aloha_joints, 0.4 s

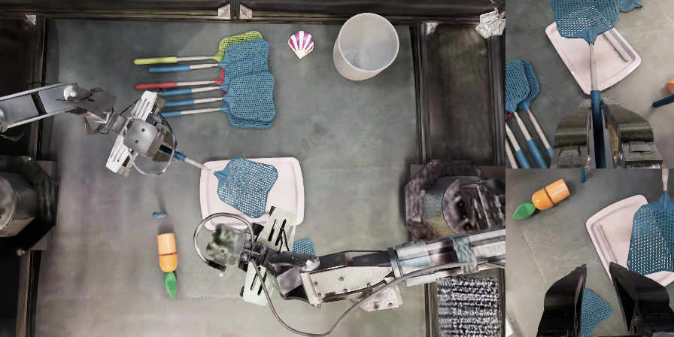R joints 15 6 13 -17 52 45, -63 -26 150, 14 37 -92, 94 -35 0, 25. L joints 37 -4 43 -62 45 107, 97 109 115, -33 -65 -69, -89 46 0, 11. Camera 0 -9 854, 10 -4 -99, 1 -100 4
[0.639, -0.067, 0.748, -1.085, 0.786, 1.863, 0.17, 0.263, 0.108, 0.229, -0.300, 0.908, 0.788, 0.38]

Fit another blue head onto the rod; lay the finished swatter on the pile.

[0.700, -0.003, 0.795, -1.313, 0.594, 1.951, 0.00, 0.130, 0.030, 0.471, -0.138, 0.707, 0.369, 0.39]
